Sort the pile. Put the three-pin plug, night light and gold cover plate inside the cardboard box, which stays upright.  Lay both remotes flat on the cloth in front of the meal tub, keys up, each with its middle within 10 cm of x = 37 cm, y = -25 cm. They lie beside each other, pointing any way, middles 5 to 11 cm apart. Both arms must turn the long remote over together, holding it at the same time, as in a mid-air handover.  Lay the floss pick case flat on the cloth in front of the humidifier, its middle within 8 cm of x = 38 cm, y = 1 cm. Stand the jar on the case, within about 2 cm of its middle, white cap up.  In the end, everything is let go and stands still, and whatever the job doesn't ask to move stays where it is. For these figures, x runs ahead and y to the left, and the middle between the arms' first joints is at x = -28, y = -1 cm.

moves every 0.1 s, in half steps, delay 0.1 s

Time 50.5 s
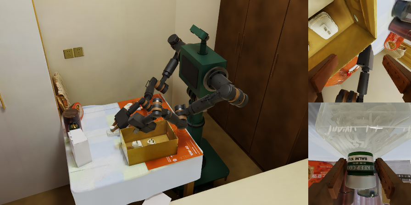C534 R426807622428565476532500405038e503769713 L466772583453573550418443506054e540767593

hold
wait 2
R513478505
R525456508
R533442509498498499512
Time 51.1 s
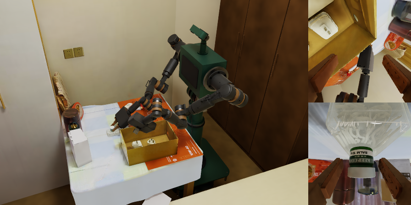C534 R429802622428565476532500405042e502769713 L466772583453573550418443506054e540767593

R538434513498498499512
R523460508500500500505
R506490500
hold
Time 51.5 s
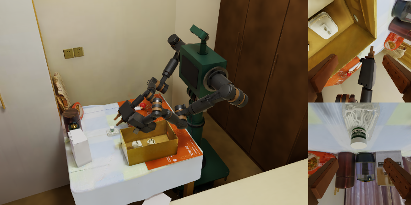C534 R433793624428565475533500405054e502770714 L466772583453573550418443506054e540767593

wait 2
R499500502496502499500e499502502
R500500513490510492500e501504504
R499500527481520481500e502508507
R500500538472530471500e503512510
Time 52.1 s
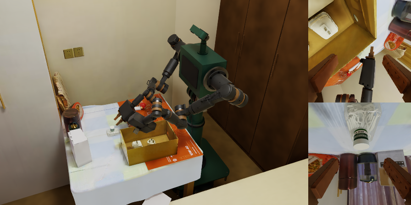C534 R433793627431568476525491404054e503771715 L466772583453573550418443506054e540767593

R500500551465540465500e504514514
R500502563460548461500e505518516
R502502575456554455500e508522520
R503504584454560450500e510524520
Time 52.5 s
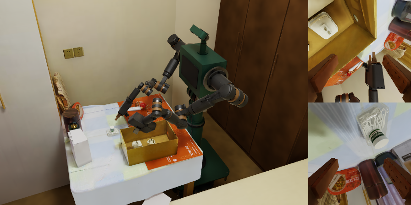C534 R433794638442578476491465407054e503774718 L466772583453573550418443506054e540767593

R504506592454564448500e512524521
R508508600455568447500e514526522
R511510605455572445500e516526520
R516514609458572443500e516526520
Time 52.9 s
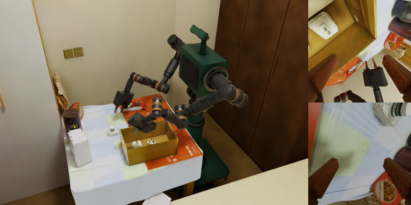C534 R435796662466589470427455448054e506780722 L466772583453573550418443506054e540767593

R519516610461570447500e518526521
R525516608465568448500e521526518
R528518605469564449500e520522515
R530518597471558454500e520520515
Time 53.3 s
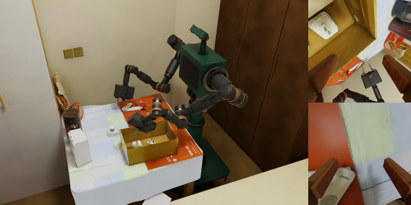C534 R440799682483590460402479496054e510784726 L466772583453573550418443506054e540767593

R532516587476554460500e519518513
R530516574481546464500e516514510
R526512560484536471500e512512508
R521510545490526480500e510508508
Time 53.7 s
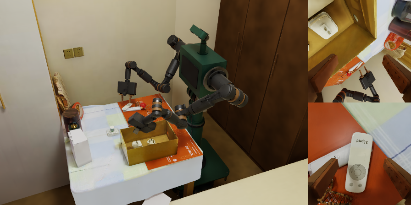C534 R447803700493586449407513535054e513788728 L466772583453573550418443506054e540767593

R512506525496516488500e505504504
R503502510498506495500e502502501
hold
hold
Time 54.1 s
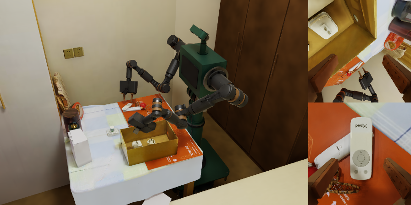C534 R449804703494585447411519541054e514789729 L466772583453573550418443506054e540767593

hold
hold
R501508496
R500516494503500497500
R501520492
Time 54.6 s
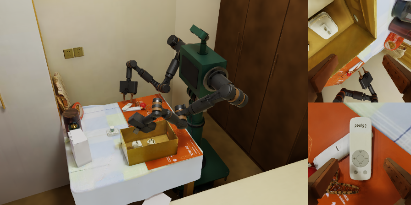C534 R449805703495585448411520541054e515789729 L466772583453573550418443506054e540767593

R501518492
R503520492
R501520492503500499500
R501520492
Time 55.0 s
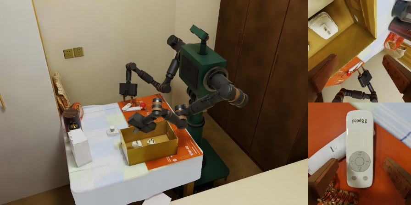C534 R449809702495586449411520542054e517790729 L466772583453573550418443506054e540767593

R500518494
R501510496500500500467
R501502498500500500467
R500500500500500500476
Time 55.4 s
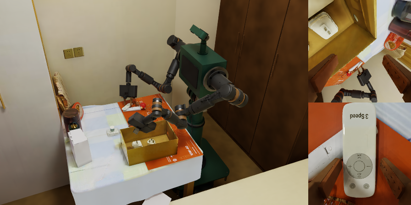C534 R449812701495586449411520542038e518790729 L466772583453573550418443506054e540767593

R500500500500500500484
R500500500498500499484
R500500500498500499484
R496474499504504501490
R492450497508508501490
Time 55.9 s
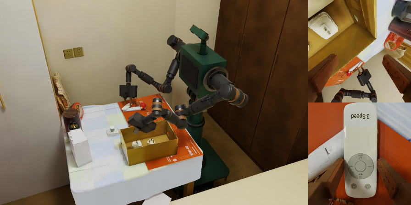C534 R449810701495587451412520543038e517789728 L466772583453573550418443506054e540767593

R482452492514516503490
R474464491520524503490
R475472487522524503490e493468453
R473478487522524503490e498466444
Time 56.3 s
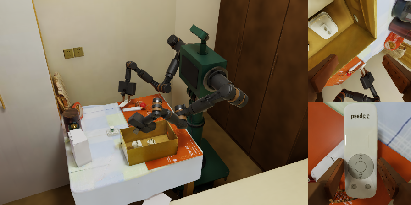C534 R444802700486593465420510559038e514785723 L466772583453573550418443506054e540767593

R487488487510512501490
R498496493
hold
hold
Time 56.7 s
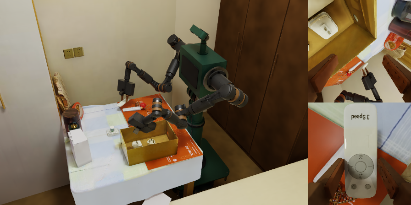C534 R443800698484594470423507563038e514781716 L466772583453573550418443506054e540767593

hold
R486502497498506499490e498494493
R453512488497520501490e498482474
R423524478498532506490e500468456
R416532467502534507490e504460444
R425534460504528508490e505456442
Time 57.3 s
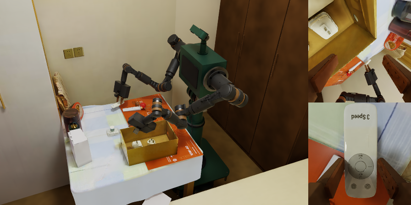C534 R428805695474593475438504578038e514777710 L466772583453573550418443506054e540767593

R445530456504516508490e508460452
R470518464502508505490e507474468
R491508482e502488488
R499502496
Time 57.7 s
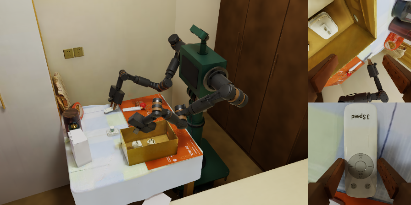C534 R420809689468593479445500583038e515771703 L466772583453573550418443506054e540767593

hold
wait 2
R500508500
R500516500503500499490
R500520500
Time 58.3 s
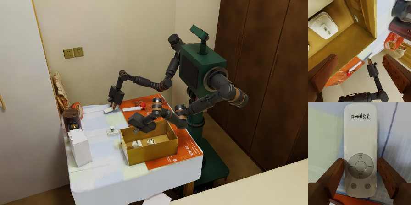C534 R420810688469593480444499583038e515771702 L466772583453573550418443506054e540767593

R500518500e507490486
R500510500500498500514e508488484
R501500496500498500514
R500500500500500500509
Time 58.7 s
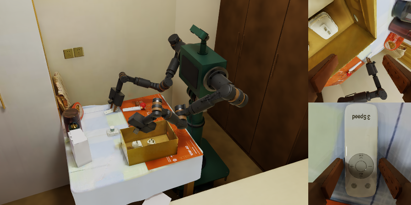C534 R420813689469593480444499583051e516770701 L466772583453573550418443506054e540767593

hold
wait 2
R503480503
R508462507
R513448519503492503500
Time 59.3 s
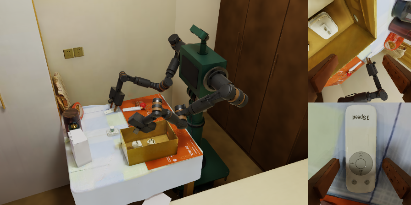C534 R421810690469593480444499583051e516769701 L466772583453573550418443506054e540767593

R517442531506484506500
R516446539508482509500
R516454541508480509500
R509476524521444513500
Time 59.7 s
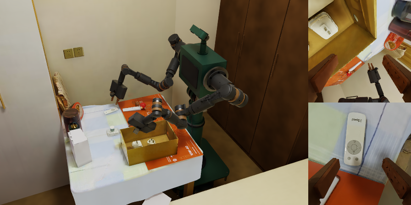C534 R425798697467592481433492574051e515769701 L466772583453573550418443506054e540767593

R501494504531412519500
R499502502535404520500
R501502504535404520500
R501502504520446511500
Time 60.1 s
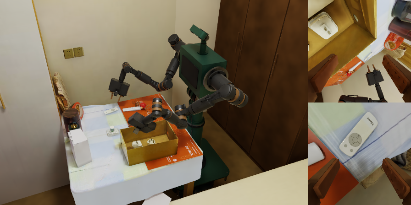C534 R425797697467592480406467507051e514773706 L466772583453573550418443506054e540767593

R499502504506490502500
hold
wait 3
R500498500502496501500e499502502
R500492500505486504500e494506511
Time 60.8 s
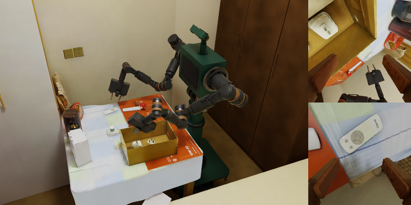C534 R425797698467592481406466501051e513775709 L466772583453573550418443506054e540767593

R503486499511470510500e493514521
R506482496516456514500e490518530
R513484494523444514500e486522540
R520488490529434514500e486524548
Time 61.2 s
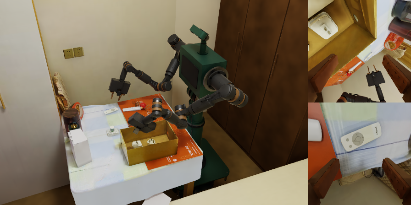C534 R427794696465592481414460468051e511778714 L466772583453573550418443506054e540767593

R532496488535426514500e489526551
R543508485538422513500e492528554
R554520485539420509500e496528556
R561530487540418505500e496524554
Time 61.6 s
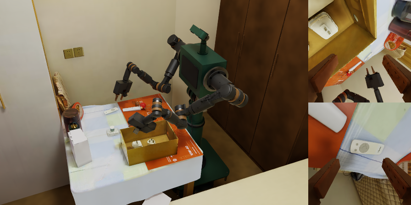C534 R436795692466593485453470417051e509783725 L466772583453573550418443506054e540767593

R566538491537422502500e500522551
R566542497534430499500e502520545
R558538503531442496500e500514538
R545532505525456496500e499510527
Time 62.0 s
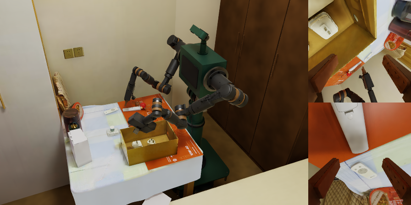C534 R449803691473596494502494400051e509787734 L466772583453573550418443506054e540767593

R527520503513474498500e502506518
R512508502504490499500e502504507
hold
hold
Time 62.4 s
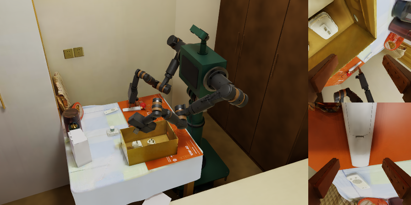C534 R452805691474596496513499401051e509788736 L466772583453573550418443506054e540767593

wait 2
R500510500
R500520500
R499522502
R499522502500498500500
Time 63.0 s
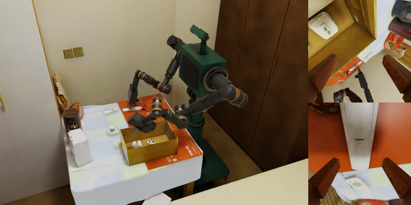C534 R453807691474597496514499401051e510789737 L466772583453573550418443506054e540767593

R499522502
R497524501
R497522501
R497522501
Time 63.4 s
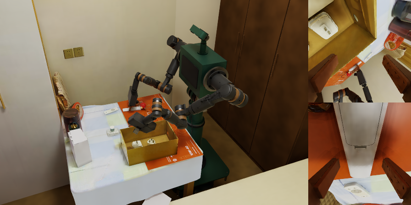C534 R452812691474596495514499401051e512790740 L466772583453573550418443506054e540767593

R498512499503500499470
R500504500503500499470
R500500500500500500478
R500500500500500500484
